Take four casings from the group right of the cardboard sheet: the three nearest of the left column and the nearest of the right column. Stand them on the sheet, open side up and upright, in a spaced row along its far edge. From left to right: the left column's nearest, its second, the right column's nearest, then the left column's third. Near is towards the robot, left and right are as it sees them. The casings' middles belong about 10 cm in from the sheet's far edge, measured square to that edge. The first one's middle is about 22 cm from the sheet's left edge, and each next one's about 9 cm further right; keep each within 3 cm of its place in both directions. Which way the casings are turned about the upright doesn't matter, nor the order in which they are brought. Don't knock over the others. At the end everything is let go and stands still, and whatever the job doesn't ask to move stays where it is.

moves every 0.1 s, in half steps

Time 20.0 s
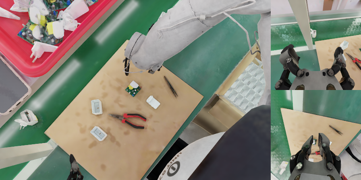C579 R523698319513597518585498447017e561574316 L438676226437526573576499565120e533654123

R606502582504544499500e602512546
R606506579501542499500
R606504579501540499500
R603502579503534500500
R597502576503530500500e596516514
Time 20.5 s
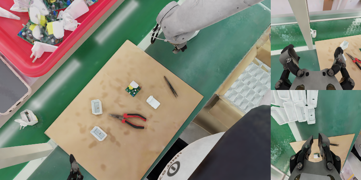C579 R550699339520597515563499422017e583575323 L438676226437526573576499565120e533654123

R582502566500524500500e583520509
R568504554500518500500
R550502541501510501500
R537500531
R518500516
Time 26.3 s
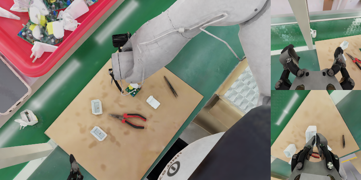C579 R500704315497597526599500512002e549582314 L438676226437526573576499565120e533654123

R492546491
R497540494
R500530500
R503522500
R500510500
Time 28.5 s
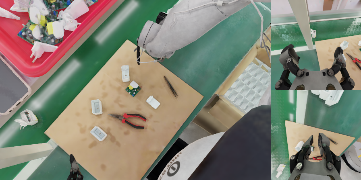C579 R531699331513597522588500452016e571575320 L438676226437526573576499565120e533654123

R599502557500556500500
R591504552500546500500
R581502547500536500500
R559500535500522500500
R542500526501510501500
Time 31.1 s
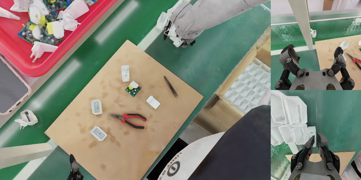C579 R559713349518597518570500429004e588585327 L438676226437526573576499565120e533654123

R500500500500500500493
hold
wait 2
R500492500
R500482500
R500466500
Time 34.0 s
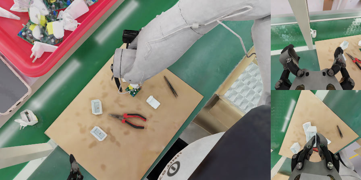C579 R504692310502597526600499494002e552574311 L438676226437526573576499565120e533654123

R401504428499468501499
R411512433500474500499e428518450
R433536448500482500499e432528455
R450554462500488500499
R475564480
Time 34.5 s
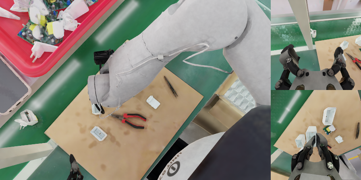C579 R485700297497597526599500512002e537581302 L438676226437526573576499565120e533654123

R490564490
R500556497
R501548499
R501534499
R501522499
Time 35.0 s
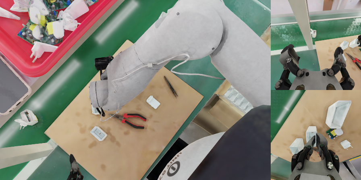C579 R485711296497597525599500512002e532590301 L438676226437526573576499565120e533654123

R500510500
R500506500
hold
Re496496493
Re496496493
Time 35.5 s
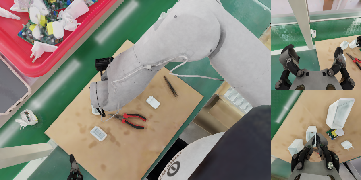C579 R485712296497597525599500512002e532590301 L438676226437526573576499565120e533654123

R500498503500500500516
R500496503500500500516
R500486503500500500512
R501476501
R501454501
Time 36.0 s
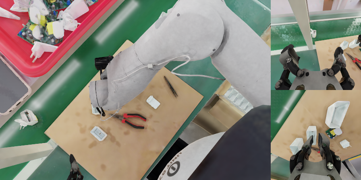C579 R485710297498597525599499512016e532588301 L438676226437526573576499565120e533654123

R503440503
R528442529501510501500
R554450551501520501500
R579468574500530500500
R590484583500536500500
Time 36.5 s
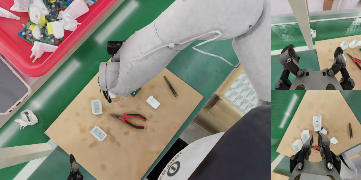C579 R497698307501597525600500496016e544577307 L438676226437526573576499565120e533654123

R598496586500544500500e560476534
R599502583500548500500e559482532
R597502584501548499500
R597504584500550500500
R597504584500550500500
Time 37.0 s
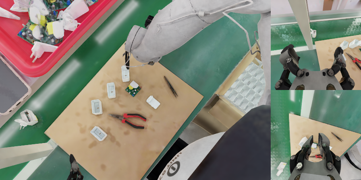C579 R522698328512597522589499455016e560574316 L438676226437526573576499565120e533654123

R599504583500548500500
R591504581500542500500
R586502578500536500500e577514529
R573502565500528500500e570516524
R561502555501520501500
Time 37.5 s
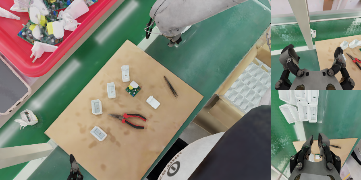C579 R544699346519597517571499429016e577576322 L438676226437526573576499565120e533654123

R544502541501510501500
R533502529
R517500515
R506498506
hold
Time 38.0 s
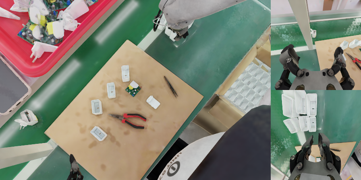C579 R549699351519597517569500427016e582576323 L438676226437526573576499565120e533654123

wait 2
R510506510
R521512519
R531524523
R531532523
R521538513
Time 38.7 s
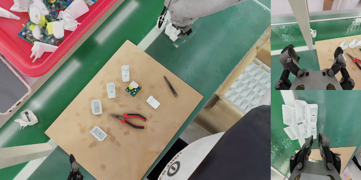C579 R554704356518597518569500427016e584580325 L438676226437526573576499565120e533654123

R510542504
R503538497
R501532499
R500524500
R499520499
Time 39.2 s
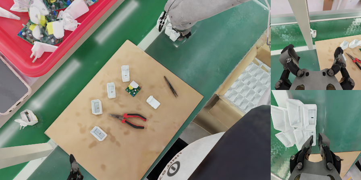C579 R555712356519597517568500427016e582585327 L438676226437526573576499565120e533654123

R499512499
R499504499
hold
hold
R497500500500502500484
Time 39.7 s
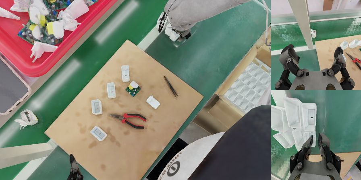C579 R555713356519597517568500427016e581585327 L438676226437526573576499565120e533654123

R497500500500502500484
R499502501500500500494
hold
hold
hold
R499492499
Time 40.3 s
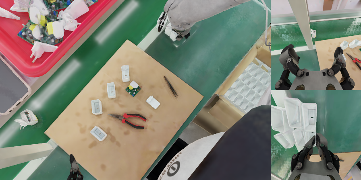C579 R555712356519597517568500426002e581585327 L438676226437526573576499565120e533654123

R499484499
R500466500
R501456499
R500444500
R499436499
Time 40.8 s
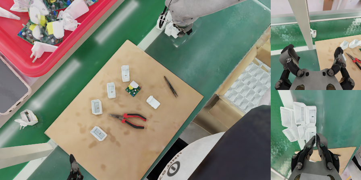C579 R555702356519597517568499427002e584579325 L438676226437526573576499565120e533654123

R494446500
R493458498
R497478497
R499492499
hold
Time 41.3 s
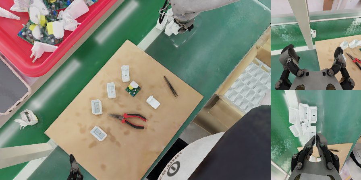C579 R554696356519597517568500426002e586574322 L438676226437526573576499565120e533654123

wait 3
R483500488500492500499
R465498478500484500499
R441500462500470500499
R428500453500458500499
R426502449499450501499
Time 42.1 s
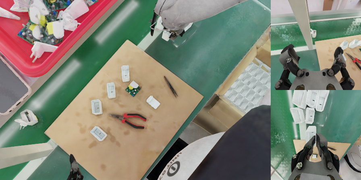C579 R543695350515597521581500442002e581573321 L438676226437526573576499565120e533654123

R429502452499446499499
R432506452499448499499
R430508450499448501499
R432516449497448500499
R432522449499450499499
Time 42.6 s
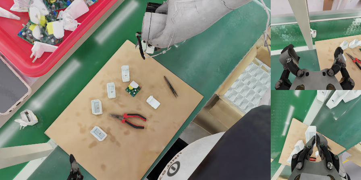C579 R524697338503597526600500491002e571574320 L438676226437526573576499565120e533654123

R439532456500458500499
R447540462500466500499
R467548474499482499499
R479550484497492500499
R490546493
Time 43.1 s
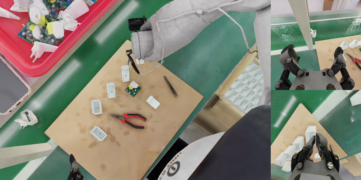C579 R514707331498597525599499512002e560581320 L438676226437526573576499565120e533654123

R496540496
R499528499
R499518499
R497510500
R497504500
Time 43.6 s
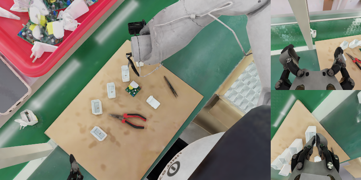C579 R514712331498597525599499512002e558585320 L438676226437526573576499565120e533654123

hold
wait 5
R499500499500500500516
R499500499500500500516
R499488499500500500512
R500474500
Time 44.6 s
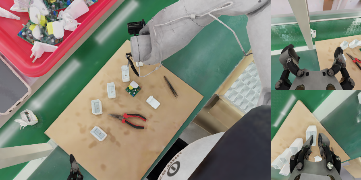C579 R513711331498597525599499512016e559583320 L438676226437526573576499565120e533654123

R504450499
R508434500
R540428495
R570430489
R582448485
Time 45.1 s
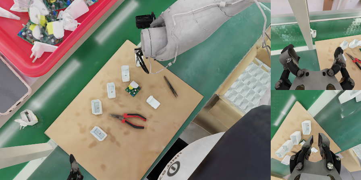C579 R523695329498597525599499512016e570572319 L438676226437526573576499565120e533654123

R577462488
R561476489
R544482491
R523490495
R508496500
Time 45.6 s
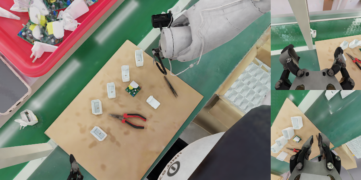C579 R534691327498597525599499512016e582567317 L438676226437526573576499565120e533654123

hold
hold
hold
hold
hold
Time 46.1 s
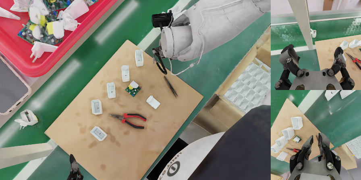C579 R534691327498597525599499512016e582567317 L438676226437526573576499565120e533654123

hold
hold
hold
hold
hold
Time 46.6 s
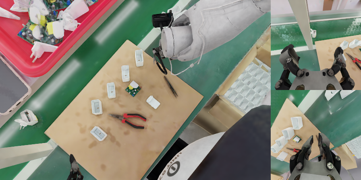C579 R535691327498597525599499512016e582567317 L438676226437526573576499565120e533654123

hold
hold
hold
hold
hold
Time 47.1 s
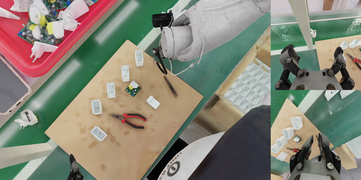C579 R535691327498597525599499512016e582567317 L438676226437526573576499565120e533654123

done
